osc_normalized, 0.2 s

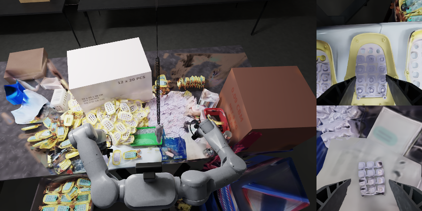R 424 -354 46, 15 9 -98, 50 -86 0, 55. L 306 350 18, -24 1 -97, 0 100 1, 43. Camera -126 -27 1407, 53 -3 -85, -5 -100 0

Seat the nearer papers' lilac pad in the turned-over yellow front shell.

[0.000, 0.000, 0.000, 0.000, 0.000, 0.000, -0.36, 0.000, 0.000, 0.000, -0.004, 0.003, 0.002, 0.08]
